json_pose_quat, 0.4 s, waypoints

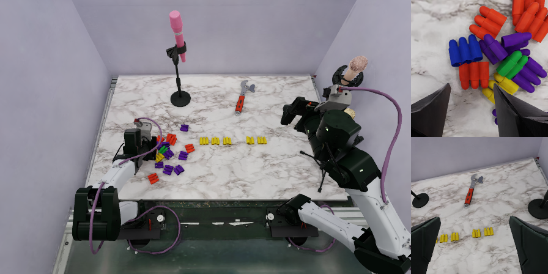R 242 -251 403, 99 -4 -15, -7 -98 -18, 87. L 287 291 45, 70 -8 -71, -11 -99 0, 51. Camera -174 46 947, 51 -1 -86, -1 -100 0
{"right": {"position": [0.242, -0.251, 0.403], "rotation": [0.046, -0.754, 0.086, -0.649], "gripper": 0.087}, "left": {"position": [0.287, 0.291, 0.045], "rotation": [0.022, 0.923, -0.051, 0.381], "gripper": 0.051}}

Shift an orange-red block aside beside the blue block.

{"right": {"rotation": [0.046, -0.754, 0.086, -0.650]}, "left": {"position": [0.300, 0.291, 0.023], "rotation": [0.022, 0.923, -0.050, 0.381], "gripper": 0.052}}
